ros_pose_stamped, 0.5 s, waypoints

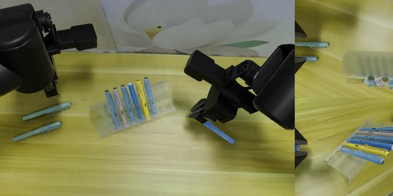R 318 -76 96, -12 44 -89, 89 -35 -29, 12. L 374 276 121, -26 2 -97, -91 -33 24, 33. Camera 157 44 839, 26 0 -97, 1 -100 0
right_pose: {position: {x: 0.3177, y: -0.0756, z: 0.0963}, orientation: {x: -0.817, y: -0.526, z: -0.073, w: 0.224}}
right_gripper: {position: 0.0122}
left_pose: {position: {x: 0.3736, y: 0.2762, z: 0.1206}, orientation: {x: 0.809, y: -0.573, z: -0.113, w: 0.069}}
left_gripper: {position: 0.0327}

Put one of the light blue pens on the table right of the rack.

right_pose: {position: {x: 0.2858, y: -0.0793, z: 0.0295}, orientation: {x: -0.815, y: -0.554, z: -0.031, w: 0.166}}
right_gripper: {position: 0.0000}
left_pose: {position: {x: 0.3737, y: 0.2760, z: 0.1209}, orientation: {x: 0.809, y: -0.573, z: -0.112, w: 0.069}}
left_gripper: {position: 0.0331}
